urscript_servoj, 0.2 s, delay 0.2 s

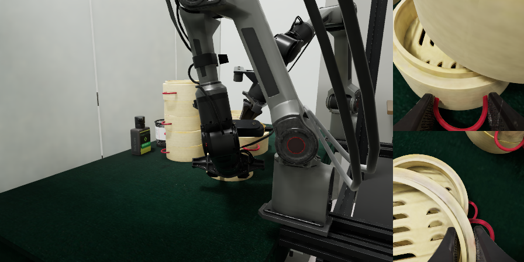R joints 71 106 -72 -30 53 60, 216 34 134, 44 7 -90, 41 -90 13, 14. L joints 9 118 -10 69 -61 13, 197 156 32, 33 -76 -56, -91 -41 1, 43. Camera -106 773 289, 53 -82 -22, -84 -54 0
servoj([1.2330, 1.8490, -1.2641, -0.5211, 0.9214, 1.0527]) # right
rq_move(219) # right
servoj([0.1539, 2.0615, -0.1807, 1.2079, -1.0627, 0.2303]) # left
rq_move(146) # left

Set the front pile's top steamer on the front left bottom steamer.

servoj([1.2448, 1.8590, -1.2595, -0.5494, 0.9016, 1.0723]) # right
rq_move(255) # right
servoj([0.1521, 2.0590, -0.1793, 1.1978, -1.0511, 0.2415]) # left
rq_move(255) # left
